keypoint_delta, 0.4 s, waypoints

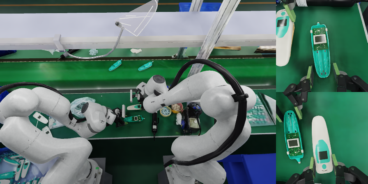R 34 1085 506, -26 97 -3, -12 0 99, 40. L -76 1128 419, 63 77 8, 13 0 -99, 47. Camera 1145, 1 87 50, 100 -1 0

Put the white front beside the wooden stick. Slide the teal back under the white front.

R497499486496501540505500462 L502501500503497505505497496
